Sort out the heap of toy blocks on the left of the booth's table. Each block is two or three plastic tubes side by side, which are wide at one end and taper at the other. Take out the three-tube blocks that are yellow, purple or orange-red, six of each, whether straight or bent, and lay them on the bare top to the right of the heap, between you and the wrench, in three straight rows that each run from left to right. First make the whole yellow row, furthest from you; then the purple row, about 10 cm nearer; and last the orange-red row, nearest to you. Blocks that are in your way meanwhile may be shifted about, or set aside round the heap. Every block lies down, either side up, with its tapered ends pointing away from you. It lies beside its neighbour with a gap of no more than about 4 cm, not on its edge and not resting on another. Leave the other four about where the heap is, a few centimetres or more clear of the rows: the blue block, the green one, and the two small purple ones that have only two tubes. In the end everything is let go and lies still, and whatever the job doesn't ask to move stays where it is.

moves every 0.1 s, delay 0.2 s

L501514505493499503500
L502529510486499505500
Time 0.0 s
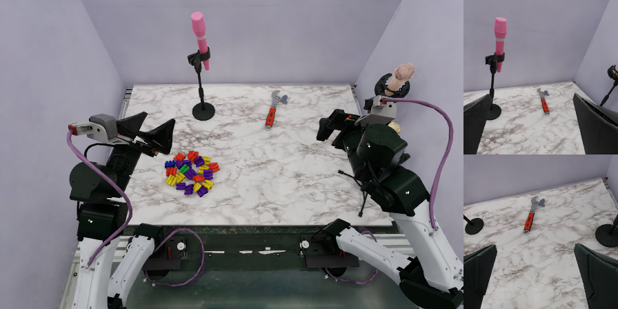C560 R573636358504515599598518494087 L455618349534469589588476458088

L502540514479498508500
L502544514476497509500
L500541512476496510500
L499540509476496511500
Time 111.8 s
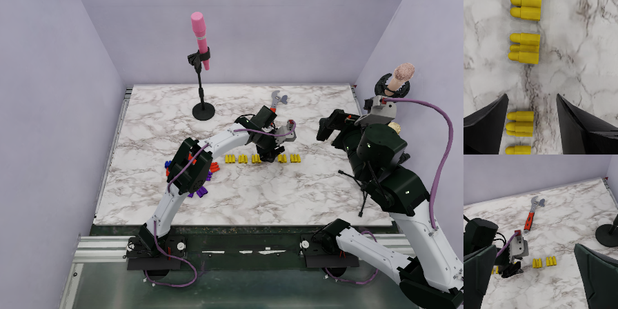C560 R572636358504515599598518494087 L541720382565576506513497401051

L464486497501486503500
L464483500502485501500
L462482499503484501500
L456484496502482502500
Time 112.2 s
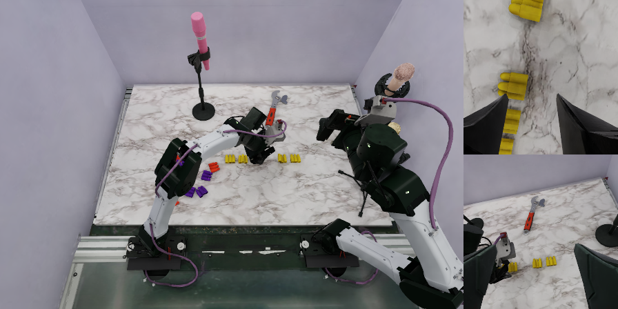C560 R572636358504515599598518494087 L529721379559580512525495403051

L452483496503480502500
L452482498504479501500
L455485497504480501500
L454486497504479501500
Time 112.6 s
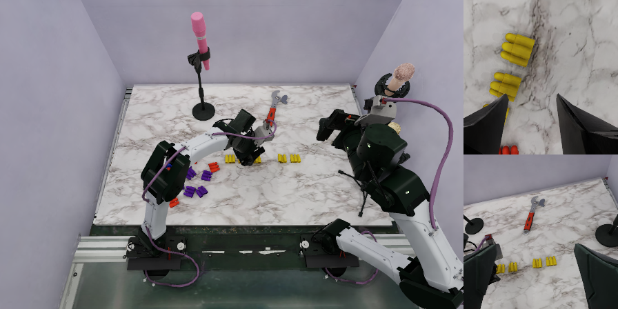C560 R572636358504515599598518494087 L515720376552583519541496409051

L454488497504478501500
L455490496504479501500
L453490496505479501500
L453490496506479500500
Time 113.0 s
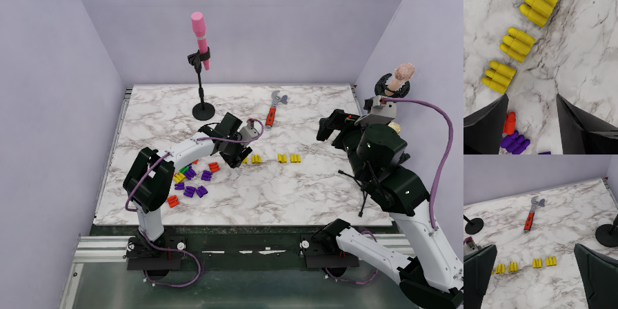C560 R572636358504515599598518494087 L502719374545585529557498418051

L455492496505480500500
L454492496506479500500
L453492496506478499500
L454494495506479499500
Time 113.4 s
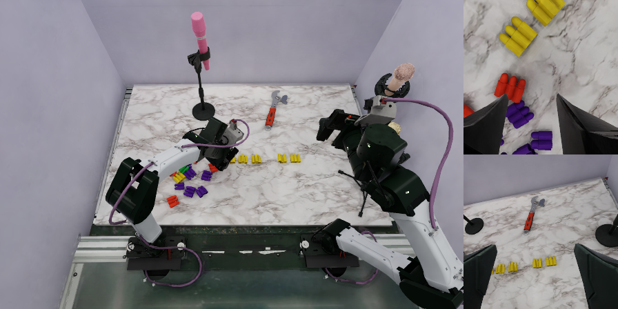C560 R572636358504515599598518494087 L489718372538585538571500429051

L453494494507479499500
L453494495507479499500
L454496494507480499500
L452496494507480498500
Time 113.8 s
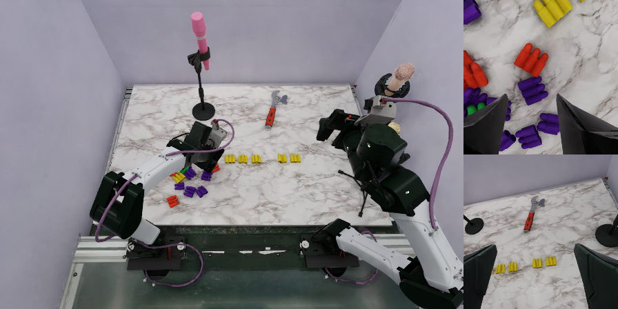C560 R572636358504515599598518494087 L476717369530583547582502443051

L452497494508481498500
L451498493508481498500
L451498493508482498500
L453499494508483497500
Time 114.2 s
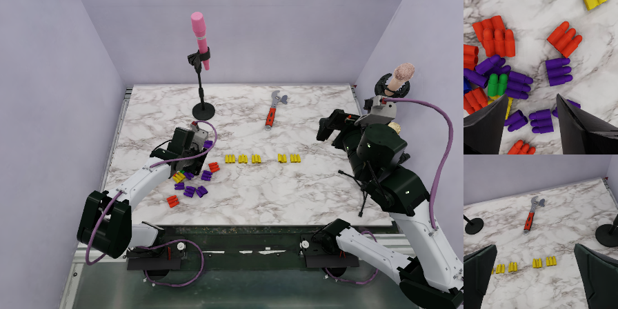C560 R572636358504515599598518494087 L461716367522580555592503460051

L456501494508484498500
L466502495507488498500
L475506498506491498500
L481509501506493498500
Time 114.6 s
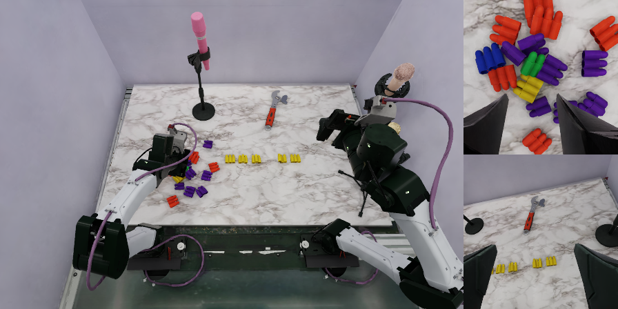C560 R572636358504515599598518494087 L446716365512576564598503478051

L484511502505494498500
L487510502505496498500
L490506503506497499500
L492505504506497499500
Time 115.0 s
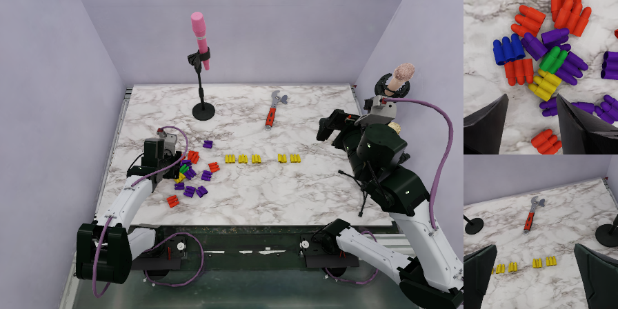C560 R572636358504515599598518494087 L441719365509575565599502485051

L492505503506498499500
L492505503506498499500
L491506502505498499500
L494504501504499500500
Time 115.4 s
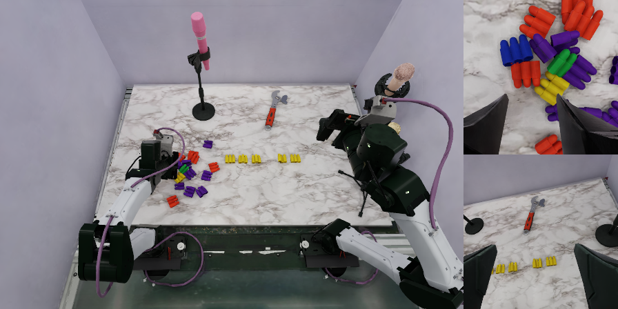C560 R572636358504515599598518494087 L439721366508574567599501488051

L496502501504499500500
L498502500504500500500
L498502499
L498503498
